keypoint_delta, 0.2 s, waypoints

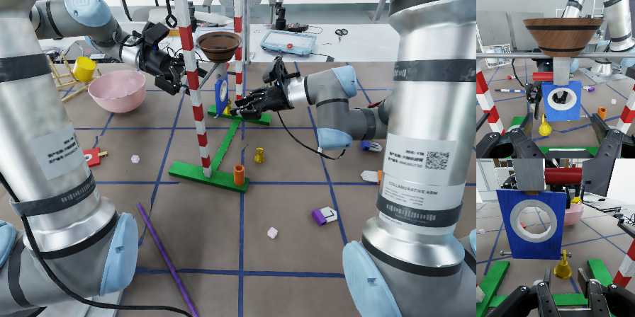R -12 455 631, -87 42 27, 30 0 96, 45. L -101 372 622, 90 34 -28, -30 0 -95, 88. Camera 579, -1 73 68, 100 2 0

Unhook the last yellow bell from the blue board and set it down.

R478510507512500536488500460 L500501500500499500500498500
